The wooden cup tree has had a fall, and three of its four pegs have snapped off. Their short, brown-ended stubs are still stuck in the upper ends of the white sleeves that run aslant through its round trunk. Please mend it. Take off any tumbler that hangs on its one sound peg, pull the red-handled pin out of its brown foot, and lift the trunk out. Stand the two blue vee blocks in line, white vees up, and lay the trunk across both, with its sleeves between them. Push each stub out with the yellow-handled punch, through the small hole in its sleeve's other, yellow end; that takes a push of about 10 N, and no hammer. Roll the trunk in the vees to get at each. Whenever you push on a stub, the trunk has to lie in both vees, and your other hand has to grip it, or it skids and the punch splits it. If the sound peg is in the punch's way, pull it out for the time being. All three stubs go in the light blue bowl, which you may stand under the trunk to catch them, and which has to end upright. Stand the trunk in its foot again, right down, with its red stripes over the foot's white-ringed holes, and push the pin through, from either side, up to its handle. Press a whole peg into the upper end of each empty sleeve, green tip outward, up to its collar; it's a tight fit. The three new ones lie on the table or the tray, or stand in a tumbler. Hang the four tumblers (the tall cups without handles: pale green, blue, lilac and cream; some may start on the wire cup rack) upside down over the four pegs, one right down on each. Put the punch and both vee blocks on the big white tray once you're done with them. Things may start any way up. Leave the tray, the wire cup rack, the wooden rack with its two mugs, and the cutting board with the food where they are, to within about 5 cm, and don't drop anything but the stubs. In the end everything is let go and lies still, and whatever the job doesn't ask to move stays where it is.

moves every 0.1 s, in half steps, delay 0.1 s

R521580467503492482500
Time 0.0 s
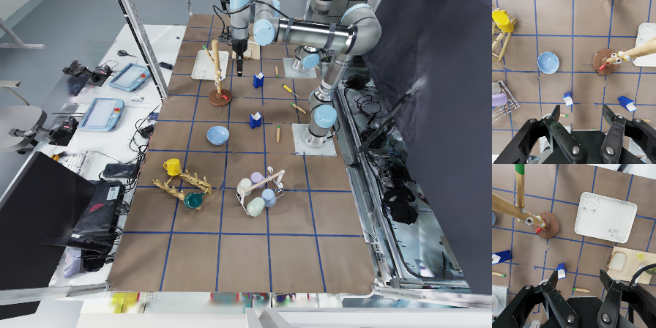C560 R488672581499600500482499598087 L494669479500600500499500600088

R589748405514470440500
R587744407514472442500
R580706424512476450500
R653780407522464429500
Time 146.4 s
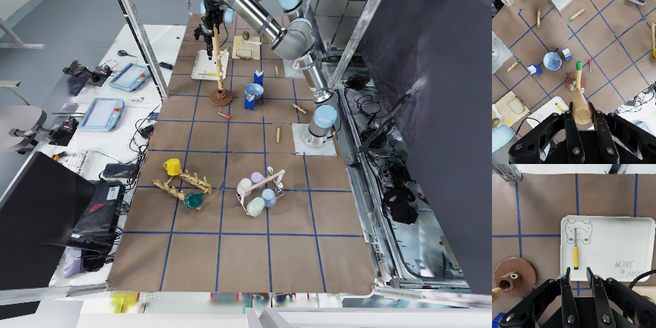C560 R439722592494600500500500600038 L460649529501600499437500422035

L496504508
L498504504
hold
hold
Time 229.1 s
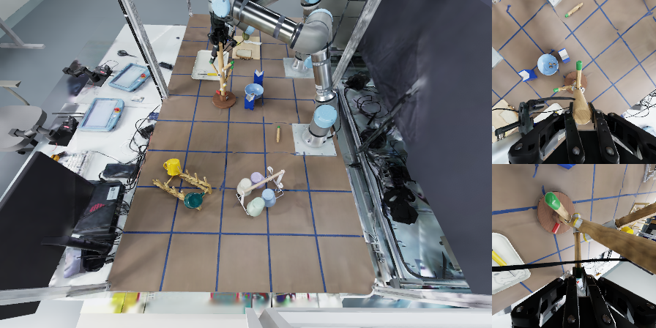C560 R448695539453578458493450414014 L466665524500600499434499425035

R510510494
R510510494
R510510494
R500500500500500500490
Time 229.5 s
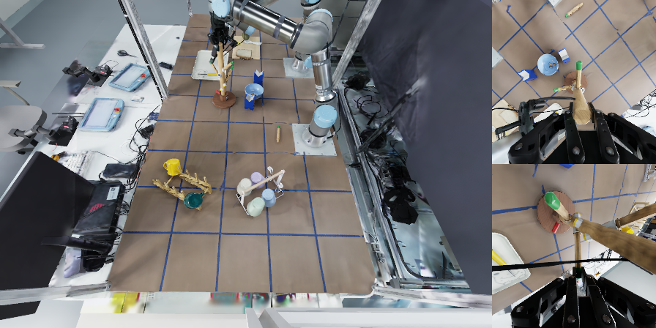C560 R448696539453578458493450414014 L466665524500600499434499425035

hold
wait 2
R500500500500500500520
R500500500500500500520
R500500500500500500520
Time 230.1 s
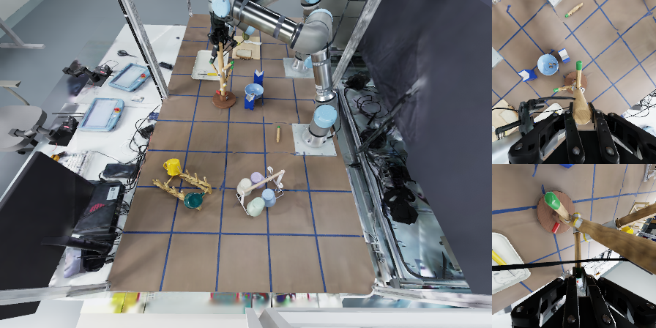C560 R448696539453578458493450414014 L466665524500600499434499425035

R500500500500500500520
R500500500500500500511
hold
hold
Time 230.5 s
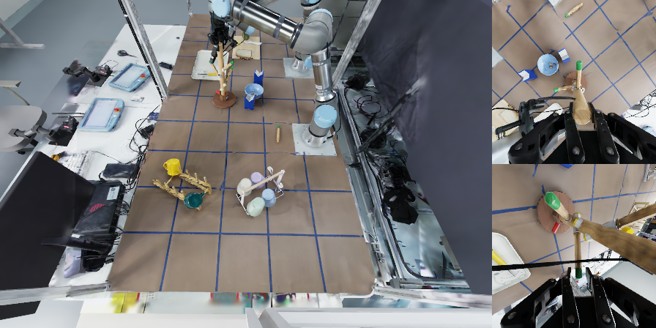C560 R448696539453578458493450414034 L466665524500600499434499425035

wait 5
R510484508
R518470515
R531438527
R539410535
R543382537
R545362539
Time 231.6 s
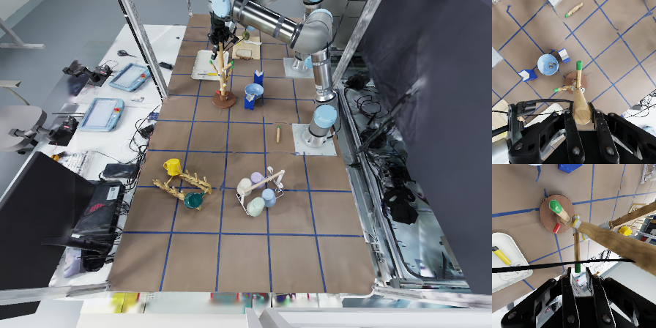C560 R451690542453578458493450414034 L466665524500600499434499425035

R543358537
R539358535
R533376529
R529394525
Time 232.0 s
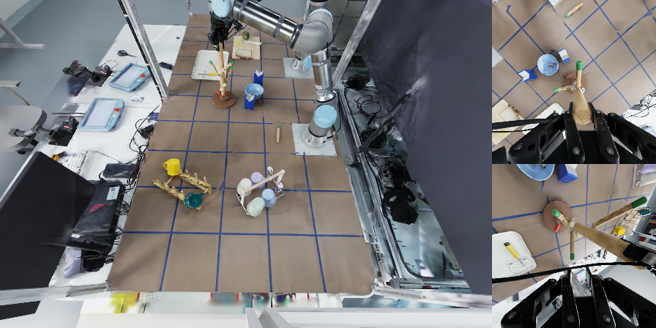C560 R456674546453578458493450414034 L466665524500600499434499425035

R521424517
R512450510
R508470506
R504482502
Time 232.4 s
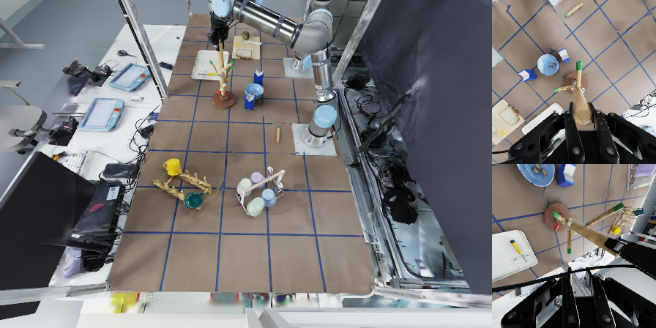C560 R459665549453578458493450414034 L466665524500600499434499425035

R502488502
R502492502
R500494500
R500496500
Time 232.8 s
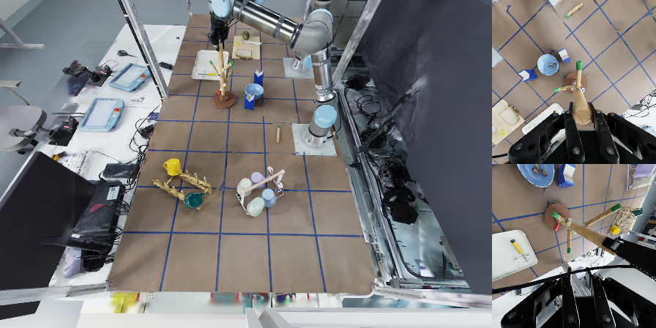C560 R459663549453578458493450414034 L466665524500600499434499425035

hold
hold
hold
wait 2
L500500500500500500519
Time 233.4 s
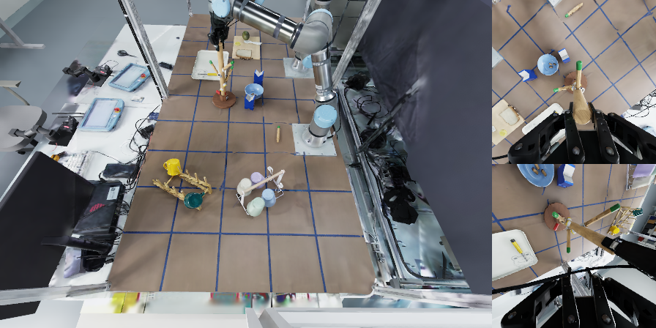C560 R459663549453578458493450414034 L466665524500600499434499425035

L500500500500500500519
L500500500500500500519
L500500500500500500519
L500500500500500500514
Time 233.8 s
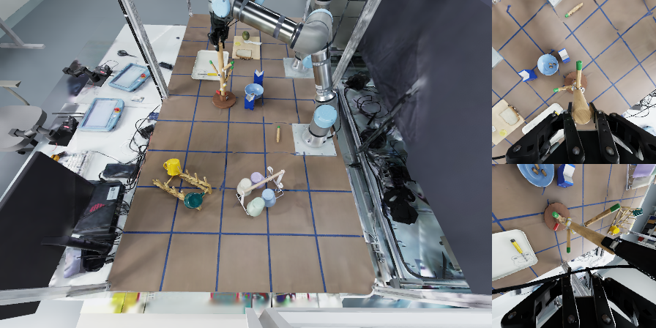C560 R459663549453578458493450414034 L466665524500600499434499425040

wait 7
L500484500
L500466500
L502436502
L500410502
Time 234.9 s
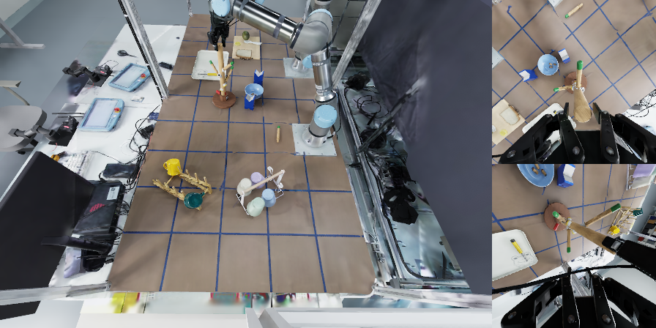C560 R459663549453578458493450414034 L466664524500600499434499425054

L502396502
L502388502
L502400500
L502412500
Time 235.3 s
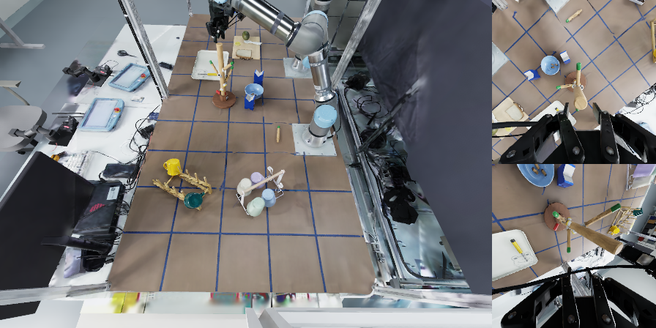C560 R459663549453578458493450414034 L466652524500600499434499425054

L502440500
L502462500
L502480500
L500490500
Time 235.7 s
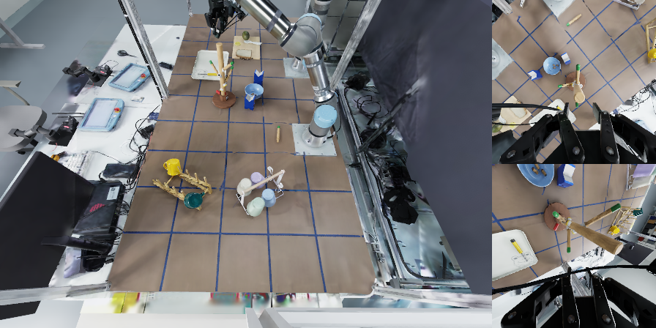C560 R459663549453578458493450414034 L466644524500600499434499425054

L500494500
hold
hold
hold
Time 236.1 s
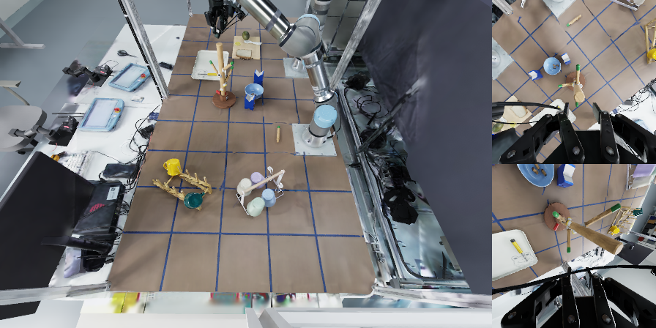C560 R459663549453578458493450414034 L466643524500600499434499425054

hold
hold
R499512538504508492500
R504538622515522478500
R514562702525538461500
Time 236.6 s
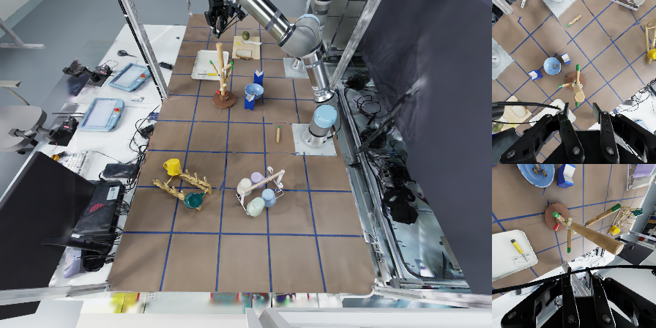C560 R459664550453578459492450414034 L466643524500600499434499425054

R523562721527540459500
R523546677521532467500
R520528617513520478500
R512512564508512488500
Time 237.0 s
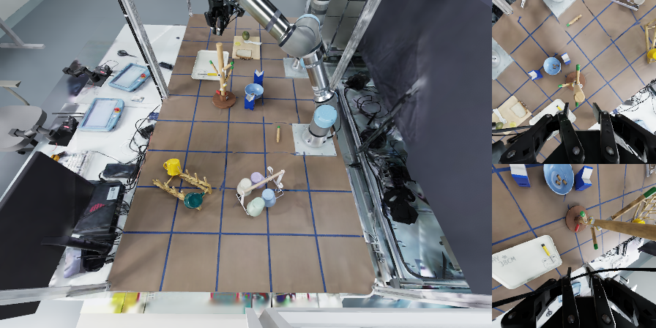C560 R460670571460587472474460412034 L466643524500600499434499425054

R507504532504506494500
R502498516
R500496508
R500496504
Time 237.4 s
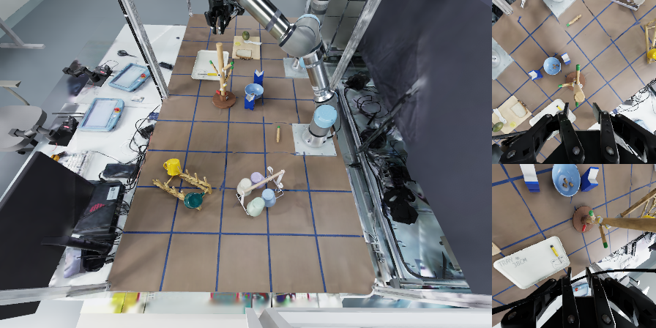C560 R462672578464590477467465412034 L466643524500600499434499425054

hold
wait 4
L504502496
L512502486
L527502469498504500500
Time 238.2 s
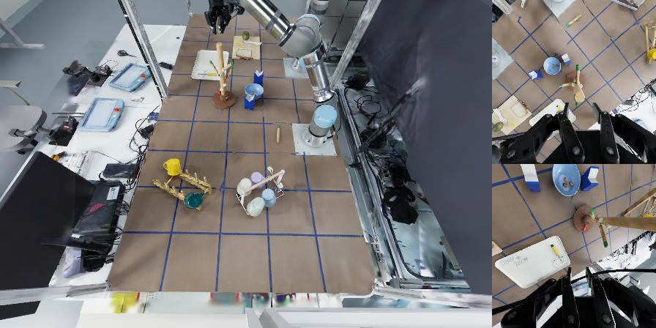C560 R462672579464590477467465412034 L466643524500600499434499425054

L544504449496506500500
L564508430494506498500
L583516413492508498500
L601528403492508496500
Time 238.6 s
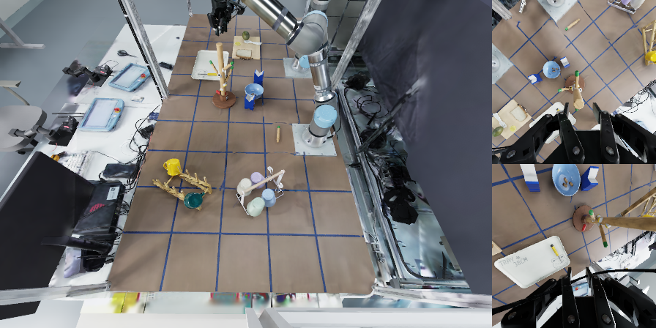C560 R462672579464590477467465412034 L470643520500600498433498426054

L617540396490510496500
L627552394490510496500
L629560398492510496500
L623564408492508496500
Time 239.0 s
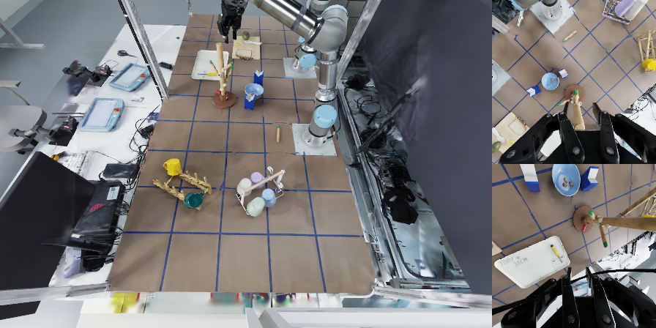C560 R462672579464590477467465412034 L485647507501600493430496429054

L608560423494508496500
L582550441496506498500
L553534462
L531522477
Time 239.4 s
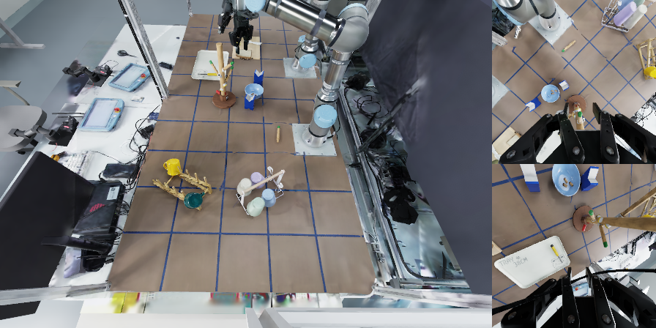C560 R462672579464590477467465412034 L498653498502600491427495431054

L516512488
L506506494
L502504496
hold
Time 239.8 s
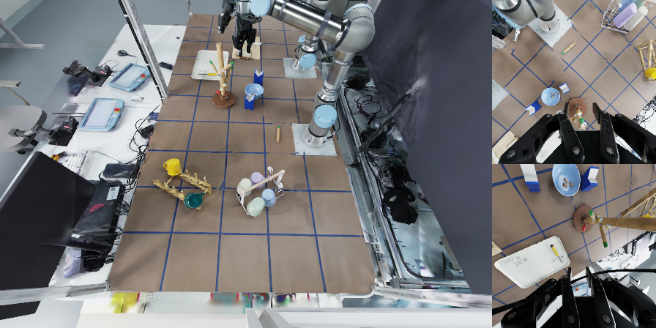C560 R462672579464590477467465412034 L501655496502599490427495432054

hold
hold
hold
hold
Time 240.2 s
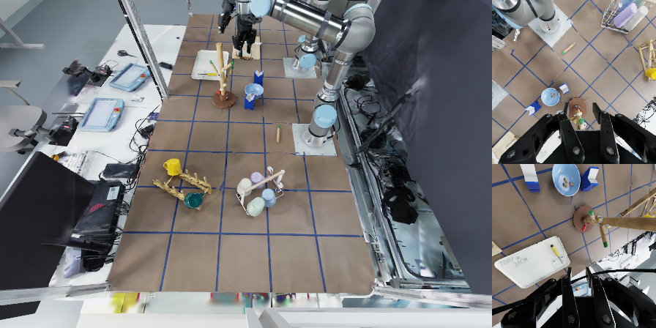C560 R462672579464590477467465412034 L501655495502599490427495432054

L500508502498500498500
L504532504494506496500
L510570504488512494500
L522616505482520491500
L536662505476530489500
L554702502470538485500
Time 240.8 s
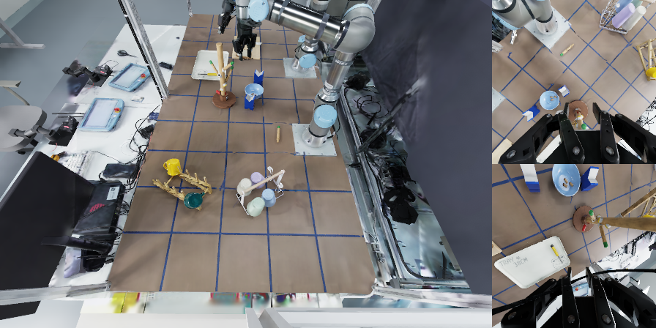C560 R462672579464590477467465412034 L502663495504599486424493435054

L576736496463546483500
L566688494470536485500
L586704485466542485500
L607714473463546483500
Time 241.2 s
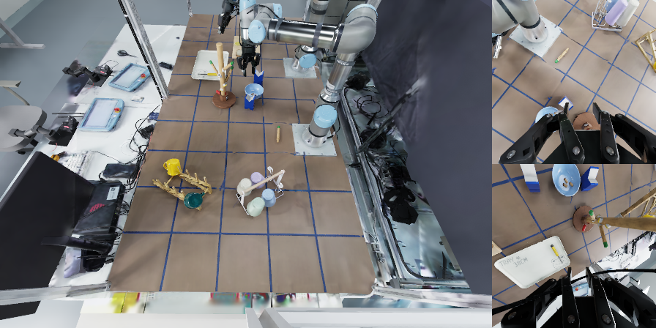C560 R462672579464590477467465412034 L509687495506596472414491450054

L633734456457552481500
L613686461466542485500
L628686446463546483500
L642678432461548483500
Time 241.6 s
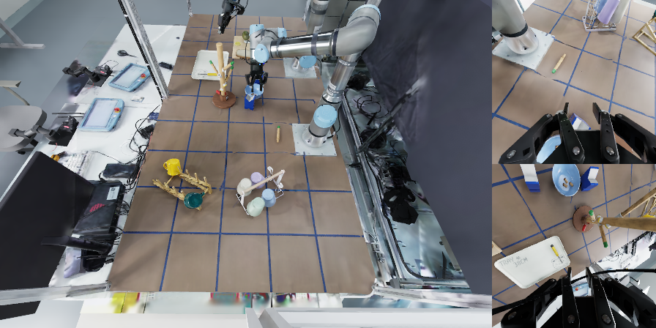C560 R462672579464590477467465412034 L522712491506590456406491468054

L658678415459552481500
L628636428468542485500
L630624420468542487500
L626606416470540487500
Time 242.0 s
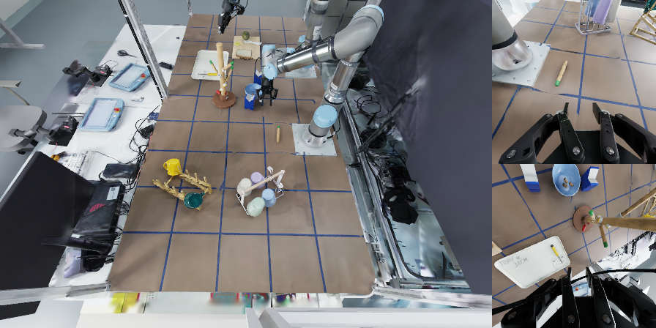C560 R462672579464590477467465412034 L539733483502582442401494488054

L621594412470538489500
L608578419474534489500
L584556433480526493500
L555536456486518494500
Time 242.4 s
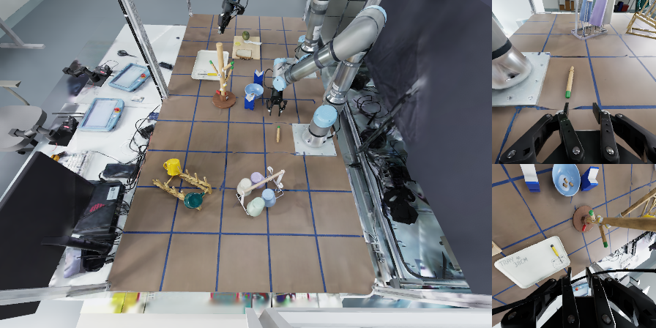C560 R462672579464590477467465412034 L553744473496574433400498505054

L533520473492510496500
L518510487496506498500
L508506494
L504504498
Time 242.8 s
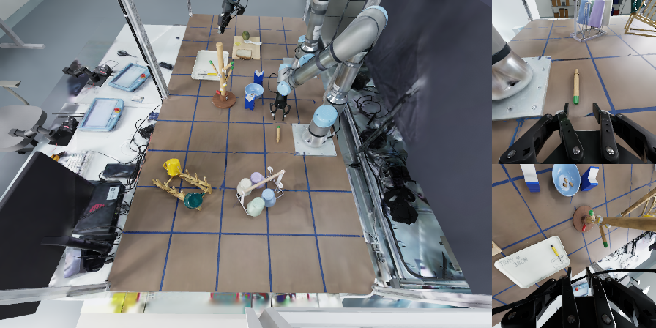C560 R462672579464590477467465412034 L558748469493571430401500510054

hold
hold
hold
hold
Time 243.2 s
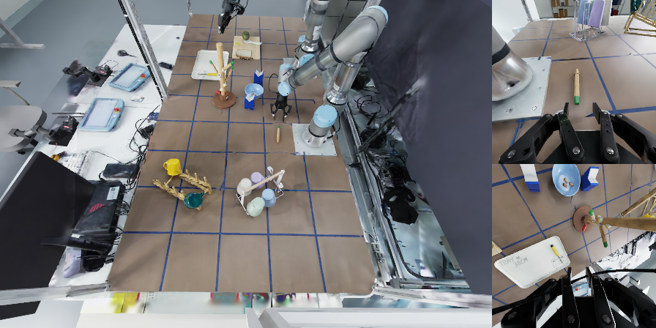C560 R462672579464590477467465412034 L558748468493571430401500511054

hold
L502506492498502500481
L502514484496504500481
L503522474494506500481
L503524472494506500490
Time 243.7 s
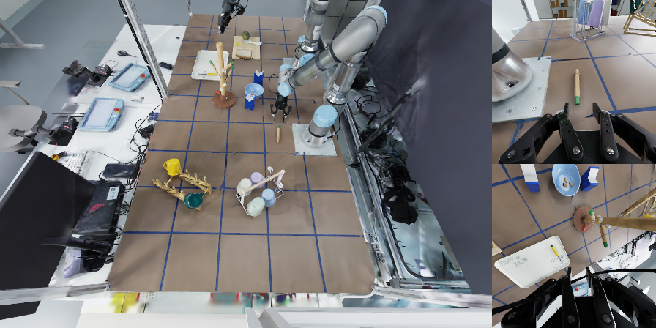C560 R462672579464590477467465412034 L559749468492571430401501512047

L501528470496506500493
L499530468
L499532466
L497526472
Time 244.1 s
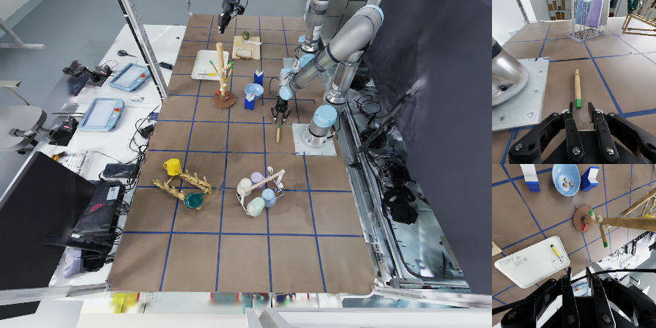C560 R462672579464590477467465412034 L559752465490569429401501514035

L497520476
L497514482
L500510488
L500506492
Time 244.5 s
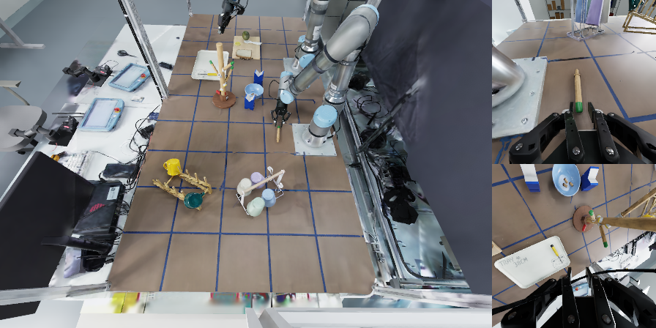C560 R462672579464590477467465412034 L559755461490569429401501515034

L500504494500498500466
L500502496500498500466
L500502498500498500466
hold
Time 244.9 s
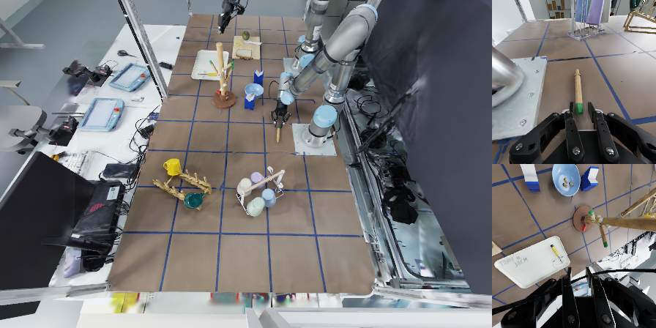C560 R462672579464590477467465412034 L559755460490569428401501515028

L500500500500500500480
L500500500500500500486
L500500500500500500486
L500500500500500500486
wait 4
L500484500
L500468500
L500448500
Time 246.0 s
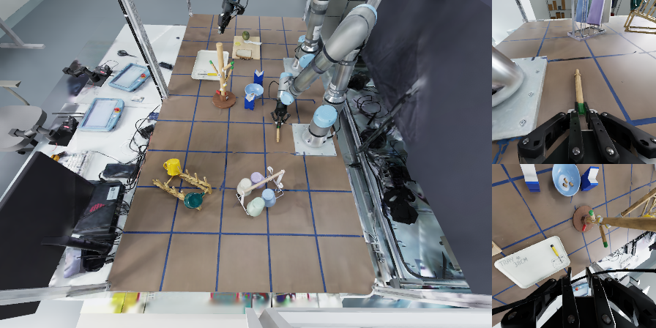C560 R462672579464590477467465412034 L559755460490569428401501514015

L498432502
L498428502
L498432502
L500448502
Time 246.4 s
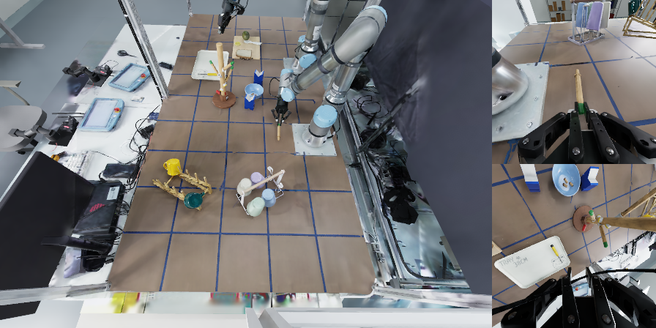C560 R462672579464590477467465412034 L559748460491569428401501514015

L500466502
L500480502
L498488502
L498494502
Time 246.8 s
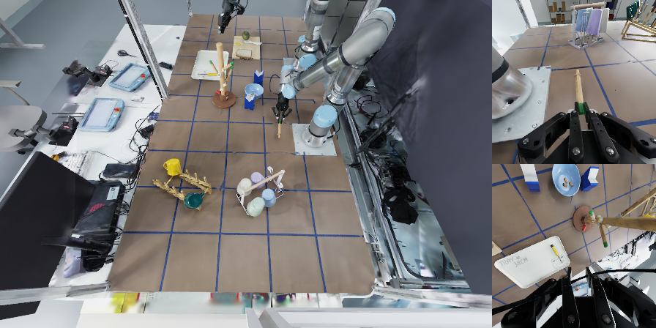C560 R462672579464590477467465412034 L559744460491569428401501514015

L498496502
hold
hold
hold
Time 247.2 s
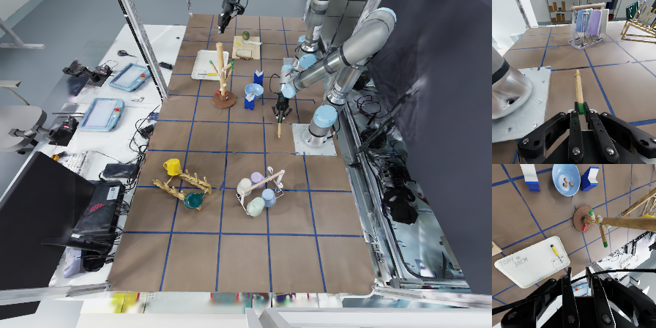C560 R462672579464590477467465412034 L558743460490569428401501514015

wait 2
R500482496
R504434490
R511372478
R529310467
R547270461
R561266460
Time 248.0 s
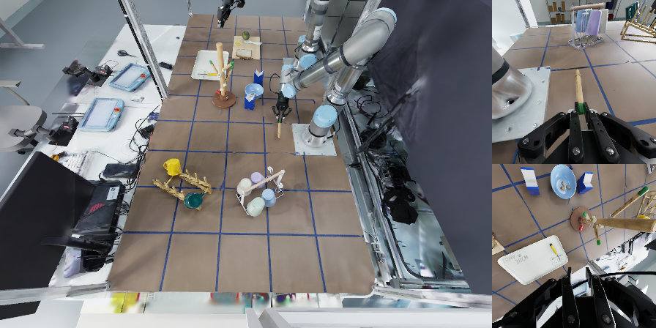C560 R463659577464590477467465412034 L558743460490569428401501514015

R561304468
R549364477
R534418487
R520456491
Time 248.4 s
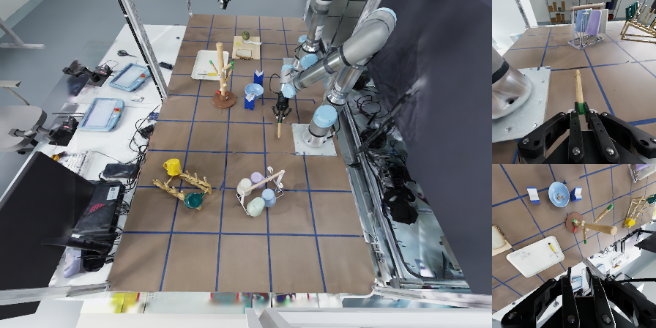C560 R469635573464590477467465412034 L558743460490569428401501514015

R510478496
R506488498
R504494498
R502496498
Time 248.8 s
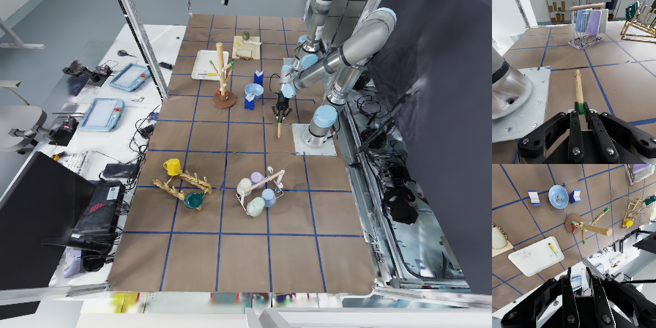C560 R470632572464590477467465412034 L558743460490569428401501514015

R502498500
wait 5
R493514482504492504500
R484540436516470512500
R476572369533442523500
